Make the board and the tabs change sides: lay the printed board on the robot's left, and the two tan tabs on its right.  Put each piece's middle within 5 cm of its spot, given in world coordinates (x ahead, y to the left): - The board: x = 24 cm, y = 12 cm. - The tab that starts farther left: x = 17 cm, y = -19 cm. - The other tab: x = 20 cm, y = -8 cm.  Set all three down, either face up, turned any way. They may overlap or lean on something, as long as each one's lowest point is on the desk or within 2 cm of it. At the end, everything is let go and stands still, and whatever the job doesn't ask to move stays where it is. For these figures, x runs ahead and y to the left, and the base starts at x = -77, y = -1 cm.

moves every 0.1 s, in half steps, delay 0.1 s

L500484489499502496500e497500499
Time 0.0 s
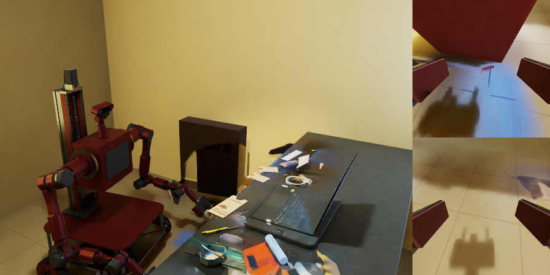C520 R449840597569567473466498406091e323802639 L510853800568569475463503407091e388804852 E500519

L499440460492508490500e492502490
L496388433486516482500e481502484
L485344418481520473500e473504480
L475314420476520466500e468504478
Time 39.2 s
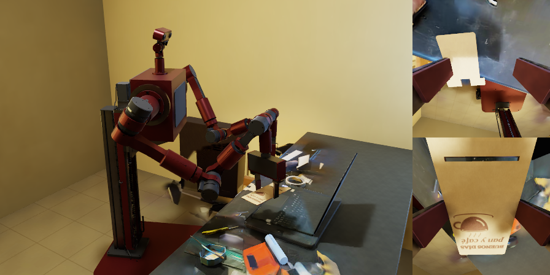C520 R557675567508600497560492420087e504663578 L585709708500600500486500401080e518670724 E500519

L500504528502492502500e499504504
L499500504
hold
hold
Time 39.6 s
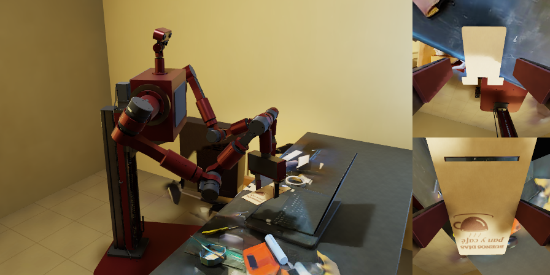C520 R557675567508600497560492421087e504663578 L585709712500600501490501401080e517671725 E500519

hold
L500512500
L500522498500502498500
L500526498
L500528500
L500526500
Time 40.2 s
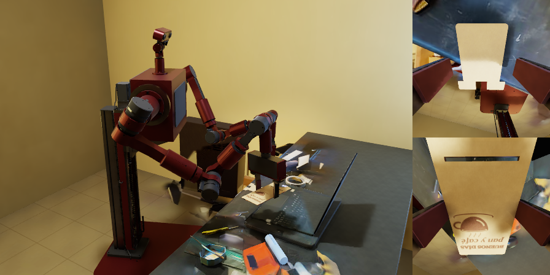C520 R557675567508600497560492421087e504663578 L585714712501600501489501401080e515672725 E500519

L500526500
L500518500
L500510500
L500504500498500500460
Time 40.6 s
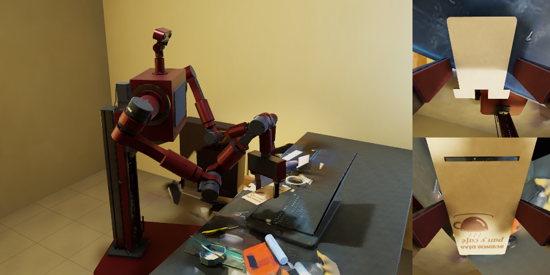C520 R557675567508600497560492421087e504663578 L585718711501600501488501401080e514674726 E500519

L500502500498498500460
L498502502498498500460
L498500502500500500460
L500500500500500500460
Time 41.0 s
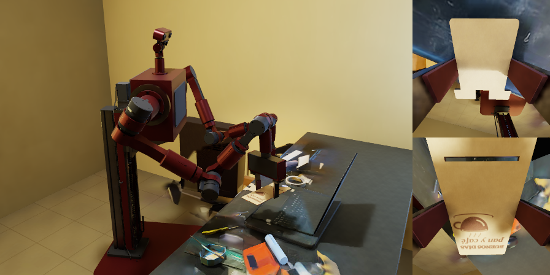C520 R557675567508600497560492421087e504663578 L585718711501600500489500401064e514674726 E500519

L500494500
L500488500
L502482498
L504476497
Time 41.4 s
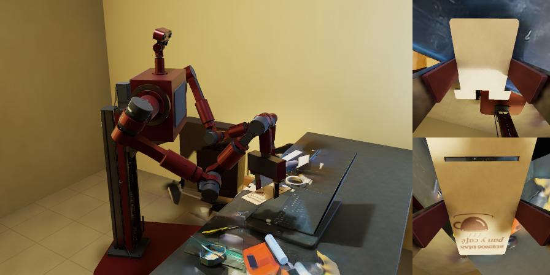C520 R557675567508600497560492421087e504663578 L585716711500600500489500401064e515673726 E500519

L508474497
L511474494
L507484495
L507484495
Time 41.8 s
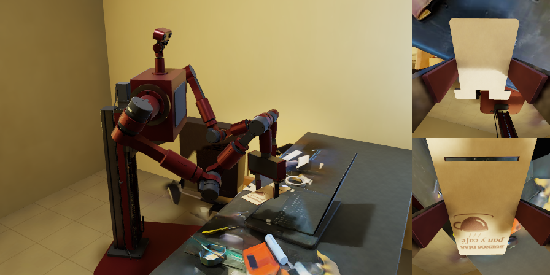C520 R557675567508600497560492421087e504663578 L587711711501600500489500401064e517671725 E500519

L509478495
L507484495
L509484495
L513478492
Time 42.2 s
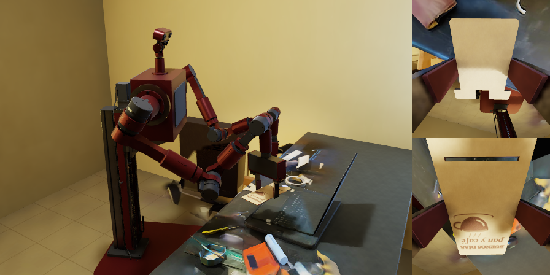C520 R557675567508600497560492421087e504663578 L589708710501600500489501401064e520668724 E500519

L511482494
L504494497
hold
hold
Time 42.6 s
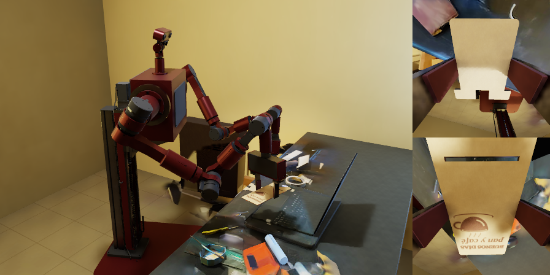C520 R557675567508600497560492421087e504663578 L590705709501600500489500401064e521666723 E500519

hold
L501498490500502500490e502496498
L498498460500508500490e503494492
L491496423498514498490e500492484
L480496388497520496490e499490478
L466498363498526498490e498488472
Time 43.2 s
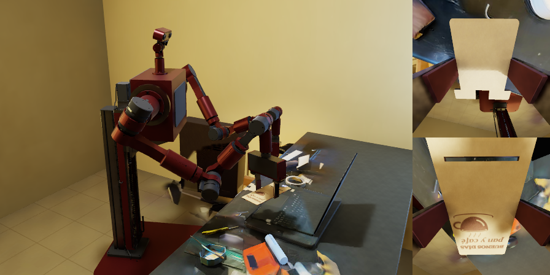C520 R557675567508600497560492421087e504663578 L588705693502600499480500402064e521665720 E500519

L450498350496528499490e497482466
L433498344498528498490e495482462
L415504349500528500490e494480460
L405506358500528502490e492480459
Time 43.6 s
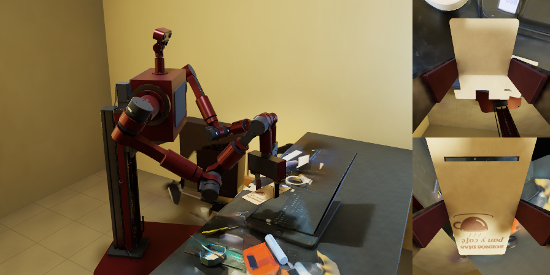C520 R557675567508600497560492421087e504663578 L574705660502600497460498408064e520661713 E500519

L399510377502526502490e490480461
L400512397502522502490e489482465
L407512418504518501490e489484469
L421512441504514499490e490486475
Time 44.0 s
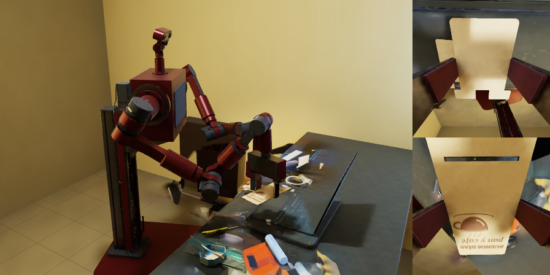C520 R557675567508600497560492421087e504663578 L553708637500600499446500416064e519657705 E500519

L442510460502510500490e493492483
L467508479502506502490e496494488
L489502494e497496494
hold
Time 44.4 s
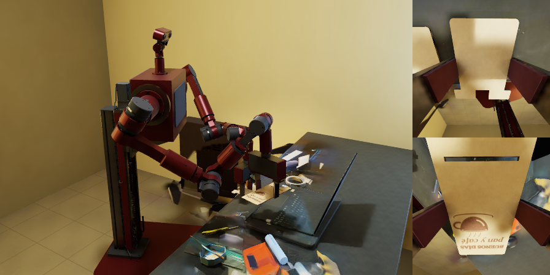C520 R557675567508600497560492421087e504663578 L544709631500600501442501419064e517655702 E500519

hold
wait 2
L500512498
L502522498
L502524500
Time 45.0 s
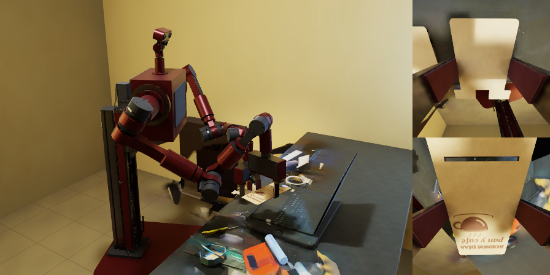C520 R557675567508600497560492421087e504663578 L544712631500600501442500419064e516656701 E500519

L500524500500500498490e468522490
L500524500e462524487
L496524499
L498512500
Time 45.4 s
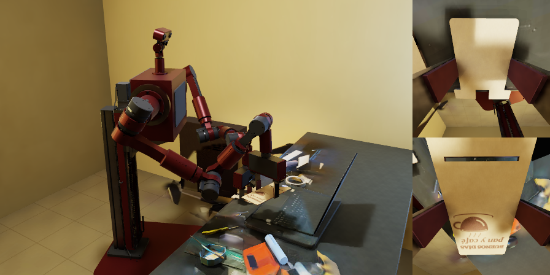C520 R557675567508600497560492421087e504663578 L544717631501600501442501419064e512659700 E500519

L500506500
L500508500e480508491
L500504500500500500517e480506491
L498502500500498500517
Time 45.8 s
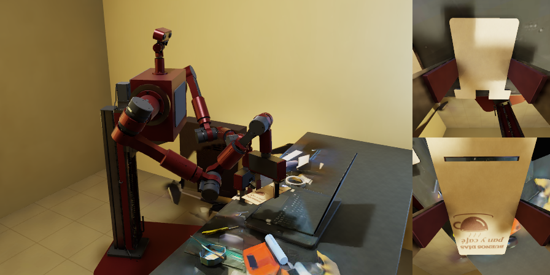C520 R557675567508600497560492421087e504663578 L545718631501600501441501419069e510660699 E500519

L502500500500500500510
hold
hold
hold
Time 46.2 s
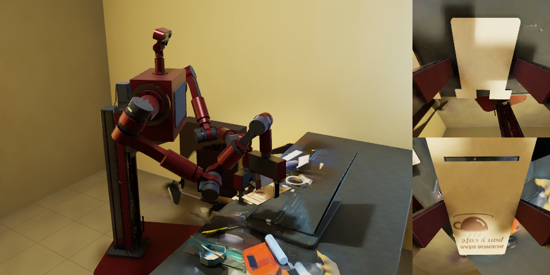C520 R557675568508600497560492421087e504663578 L545718631501600501441501419079e509660699 E500519

L498494500500500500512
L498488500500500500512
L500484500
L500480500
